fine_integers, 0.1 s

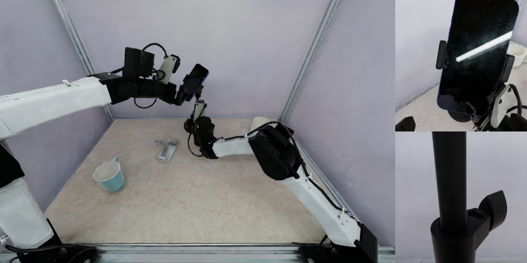R 547 12 177, 99 12 12, 13 -99 -9, 16. L 457 79 335, 75 -53 -39, -60 -80 -7, 92. Camera -84 1 575, 77 0 -64, 0 -100 0
54651,1155,17745,-19822,-237,-22267,1558,45729,7899,33473,22552,-8053,15333,9200

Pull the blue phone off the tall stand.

54254,1671,12872,-20764,-1300,-21741,0,46315,7568,33875,22472,-8455,15372,9200
